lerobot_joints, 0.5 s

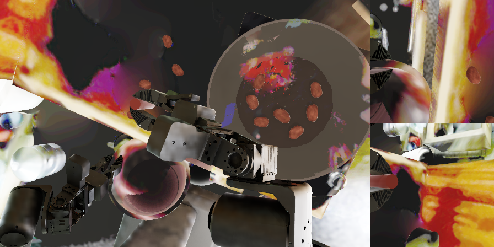R joints -49 -18 28 -116 -10 64 70, 457 66 291, 5 89 -46, 100 -3 5, 17. L joints 32 18 8 -149 75 75 56, 252 186 -27, 49 -9 -87, -1 -100 10, 10. Camera 495 -97 801, -8 14 -99, 32 -93 -16
{"right_j1.pos": -48.6, "right_j2.pos": -18.4, "right_j3.pos": 28.2, "right_j4.pos": -116.0, "right_j5.pos": -10.2, "right_j6.pos": 64.1, "right_j7.pos": 70.1, "right_grip.pos": 18, "left_j1.pos": 32.2, "left_j2.pos": 17.6, "left_j3.pos": 7.5, "left_j4.pos": -148.7, "left_j5.pos": 75.4, "left_j6.pos": 75.5, "left_j7.pos": 56.2, "left_grip.pos": 11}

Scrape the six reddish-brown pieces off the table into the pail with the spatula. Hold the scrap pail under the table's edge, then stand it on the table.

{"right_j1.pos": -48.3, "right_j2.pos": -19.8, "right_j3.pos": 29.1, "right_j4.pos": -115.8, "right_j5.pos": -13.0, "right_j6.pos": 62.8, "right_j7.pos": 67.5, "right_grip.pos": 0, "left_j1.pos": 32.2, "left_j2.pos": 17.6, "left_j3.pos": 7.5, "left_j4.pos": -148.7, "left_j5.pos": 75.4, "left_j6.pos": 75.5, "left_j7.pos": 56.2, "left_grip.pos": 0}
